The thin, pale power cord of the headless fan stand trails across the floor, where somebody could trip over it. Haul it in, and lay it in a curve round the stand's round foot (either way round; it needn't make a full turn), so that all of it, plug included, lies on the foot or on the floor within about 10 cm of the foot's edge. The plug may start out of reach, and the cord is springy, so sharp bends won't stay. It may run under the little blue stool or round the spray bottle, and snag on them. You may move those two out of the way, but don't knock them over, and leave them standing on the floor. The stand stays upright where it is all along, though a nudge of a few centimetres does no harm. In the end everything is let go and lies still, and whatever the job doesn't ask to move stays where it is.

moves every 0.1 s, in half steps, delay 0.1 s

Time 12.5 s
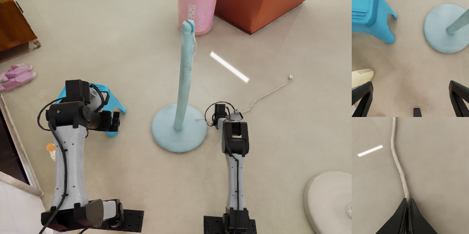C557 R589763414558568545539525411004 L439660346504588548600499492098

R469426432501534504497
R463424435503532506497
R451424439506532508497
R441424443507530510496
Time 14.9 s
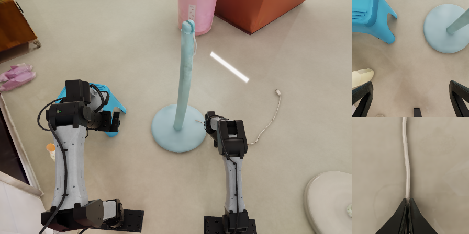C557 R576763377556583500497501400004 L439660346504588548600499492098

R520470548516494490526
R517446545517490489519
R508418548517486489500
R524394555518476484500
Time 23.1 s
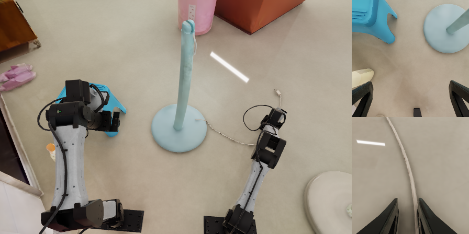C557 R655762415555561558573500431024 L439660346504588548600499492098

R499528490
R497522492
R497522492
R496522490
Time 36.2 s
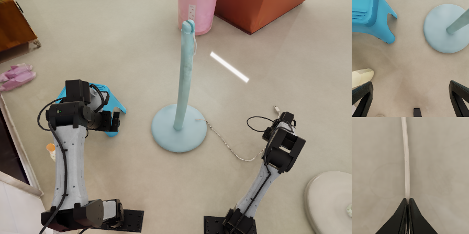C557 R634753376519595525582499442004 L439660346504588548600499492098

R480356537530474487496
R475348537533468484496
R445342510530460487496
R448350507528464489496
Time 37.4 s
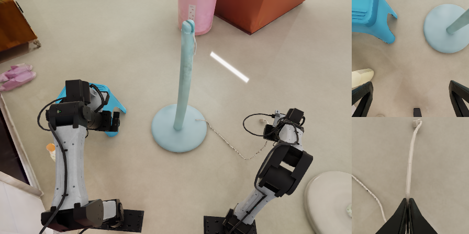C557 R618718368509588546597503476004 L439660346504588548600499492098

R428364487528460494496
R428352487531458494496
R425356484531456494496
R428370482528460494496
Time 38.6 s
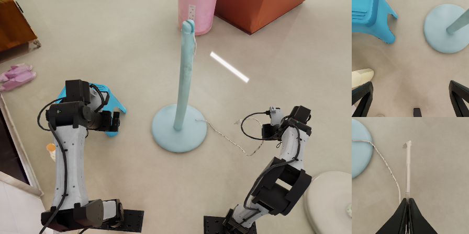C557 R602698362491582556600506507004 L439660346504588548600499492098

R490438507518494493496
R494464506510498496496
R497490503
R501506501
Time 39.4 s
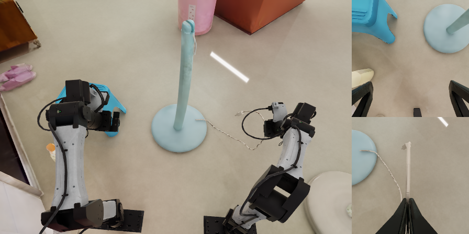C557 R601688363492577563599502510004 L439660346504588548600499492098

R501508501
R503508500
R503508500
R503508500
R503506500
R503506500
R503506500
R500506500
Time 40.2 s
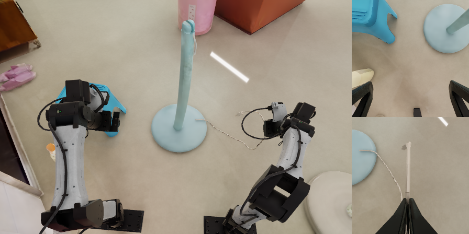C557 R601689363493577563599502510004 L439660346504588548600499492098

R500502500
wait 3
R494496494501494501496
R487490490504490501496
R473476479506478503496
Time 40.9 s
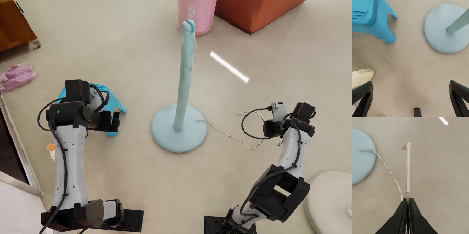C557 R601689363492578563599502510004 L439660346504588548600499492098

R455464469508468503496
R438446455513456504496
R429426446518448504496
R419418442518444504496
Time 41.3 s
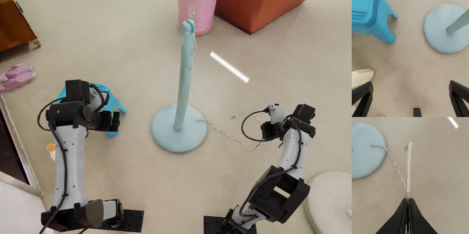C557 R596688360482577561597504524004 L439660346504588548600499492098

R412418443518444504496
R426438455516456504496
R419452453511458506496
R410460455510458504496
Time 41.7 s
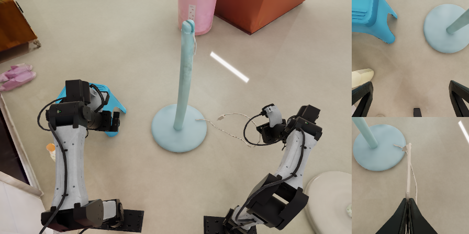C557 R587680354467573560589503545004 L439660346504588548600499492098

R408462456510460504496
R400464456510460504496
R397470453506462506496
R391482450503462506496
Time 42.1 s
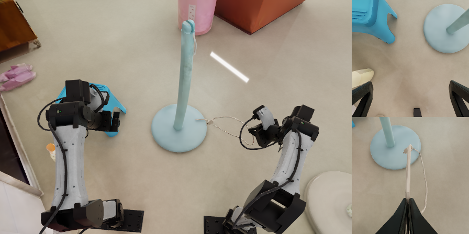C557 R575676349458572555580500560004 L439660346504588548600499492098

R417488459501472507496
R418490458500472508496
R415490460500472508496
R400492456500468508496
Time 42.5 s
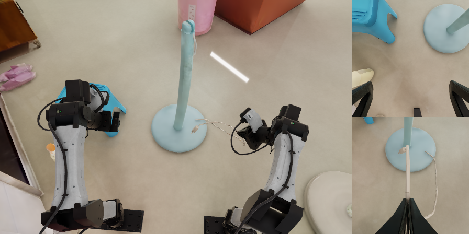C557 R563676346450572548569500572004 L439660346504588548600499492098

R421490460501474507496
R424494466501480507496
R419502473501480507496
R407510474501478507496
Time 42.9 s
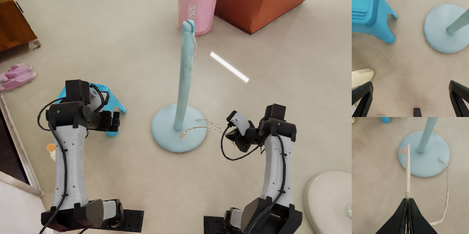C557 R551676342444572540558500581004 L439660346504588548600499492098

R408514487504484504496
R417518499506490503496
R419522507507494501496
R448512510507500501496
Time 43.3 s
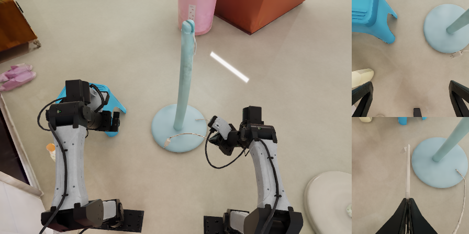C557 R535681339438572532547501588004 L439660346504588548600499492098

R450512516508502503496
R445514518510502501496
R429522517510498501496
R445512513508498503496
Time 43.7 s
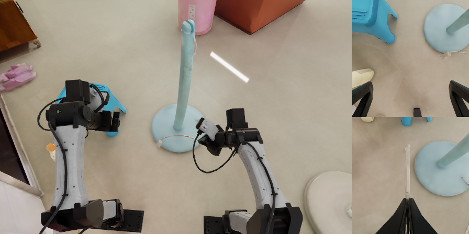C557 R525686341438572531544499590004 L439660346504588548600499492098

R449512520508500503496
R442518524508500503496
R426532523507498501496
R443528517
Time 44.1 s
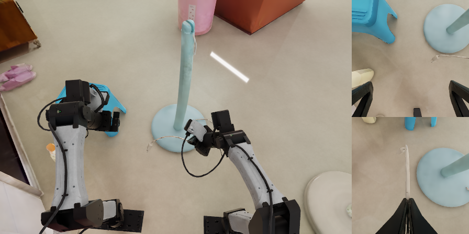C557 R513690342437571530539496592004 L439660346504588548600499492098

R446524523507500501496
R442520527511500503496
R425528527511496503496
R442522518508498503496
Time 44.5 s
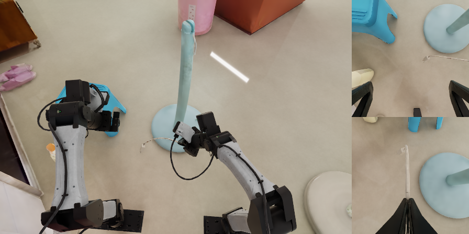C557 R503696344436571530536494593004 L439660346504588548600499492098

R445522524508498503496
R441522525508498503496
R424530525510496501496
R442518521508496503496
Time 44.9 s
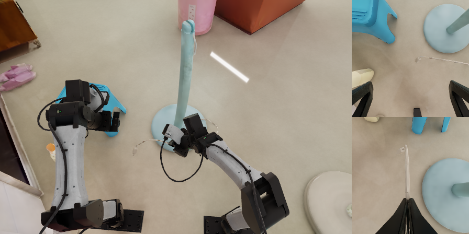C557 R495701345437572528534492594004 L439660346504588548600499492098

R452518528514498503496
R456524535517498503496
R455532534517498500496
R466554528516496496496
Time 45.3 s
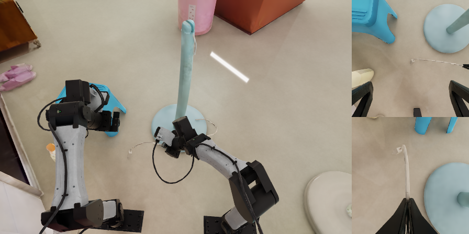C557 R487709347437573528531489595004 L439660346504588548600499492098

R482562527518498493496
R493570530520498492496
R499578527520498489496
R499578527521496487496
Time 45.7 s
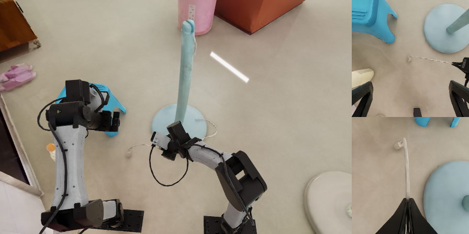C557 R485721350441575531529484594004 L439660346504588548600499492098

R501578527521496487496
R499550524520496492496
R506550523521496490496
R511552523524498487496
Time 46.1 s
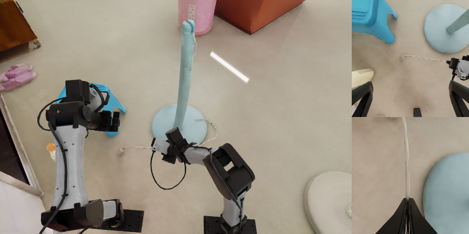C557 R486734352447578534526477594004 L439660346504588548600499492098

R517564520524498484496
R531574514525502480496
R537566514528504477496
R537552517530504479496
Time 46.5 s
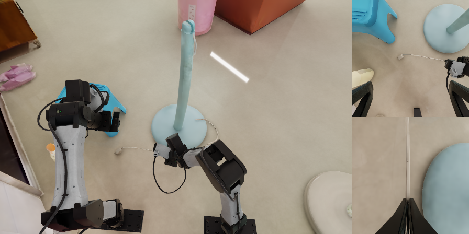C557 R490746353455580540524467591004 L439660346504588548600499492098

R521526521524502487496
R520516520524504490496
R521514518521504490496
R525520511520504489496
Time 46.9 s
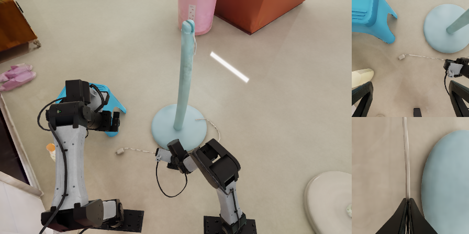C557 R494752354462579549522457587004 L439660346504588548600499492098

R524524507516504487496
R520518506516502490496
R514512508513502493496
R513510507511502494496
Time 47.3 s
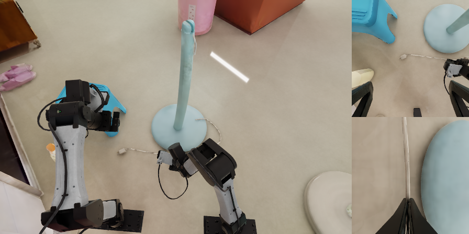C557 R497756354467578554521451584004 L439660346504588548600499492098

R514510506510502493496
R517512503510502493496
R516514501507502493496
R511510500506500494496
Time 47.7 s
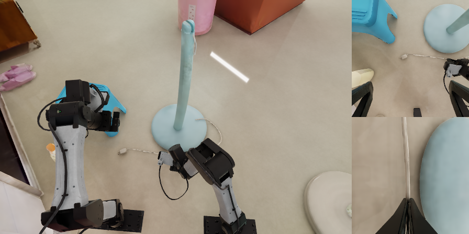C557 R499757355469577557520447582004 L439660346504588548600499492098

R507506501506500497496
R506502500
R506504500
R504504499
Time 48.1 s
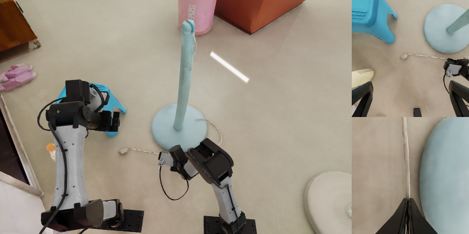C557 R500758355470576558520446582004 L439660346504588548600499492098

R504504499
R506504497
R504502499
hold
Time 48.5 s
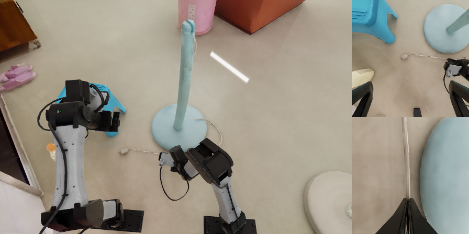C557 R500758355470576558520445581004 L439660346504588548600499492098

hold
hold
R500510500
R500518500
R500520500499500499514
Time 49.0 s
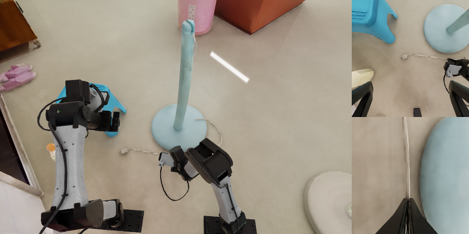C557 R500759355471575559519445581004 L439660346504588548600499492098

R499514501500500500506
R494498506501500501515
R493488507503500503508
R496462501497504503518 L501508501500496500494
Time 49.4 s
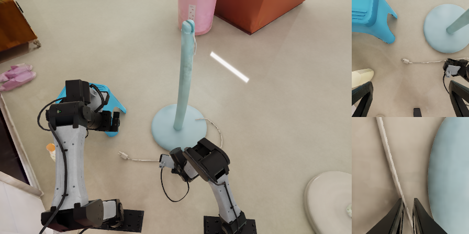C557 R501762354472577558519445582017 L439660346504588548600499492098

R499438499490506504512 L501518501500492500494
R503410494484510507516 L503532503499484499490
R504390493482514510510 L504538504500478500493
R508394489477516508505 L503536508503474500500
